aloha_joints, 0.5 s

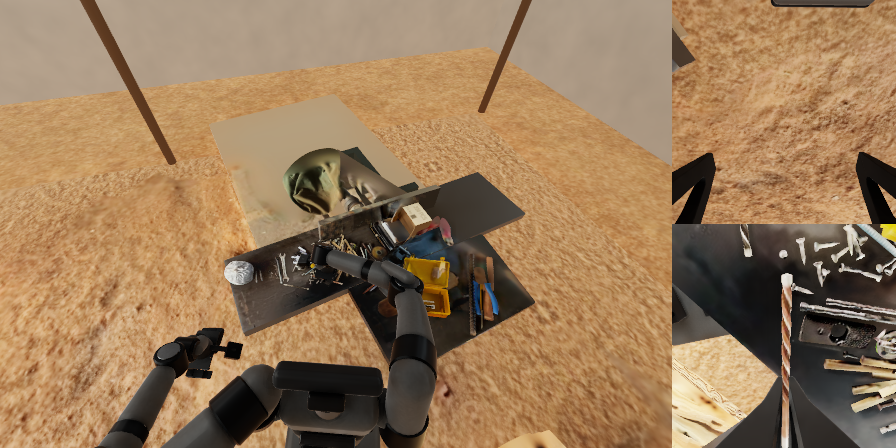R joints -66 3 -72 -77 20 74 -46, 452 46 75, 0 1 -100, 97 -24 -1, 4. L joints -93 132 -110 -133 -20 -3 -64, 125 370 140, 1 0 -100, -100 0 -1, 89. Camera -117 -14 1102, 64 3 -77, 6 -100 1
[-1.629, 2.295, -1.925, -2.330, -0.351, -0.054, -1.122, 0.99, -1.149, 0.056, -1.255, -1.351, 0.349, 1.294, -0.807, 0.04]

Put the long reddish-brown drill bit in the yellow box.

[-1.629, 2.295, -1.925, -2.330, -0.351, -0.054, -1.122, 0.99, -1.215, 0.279, -1.316, -1.427, 0.334, 1.119, -0.890, 0.00]
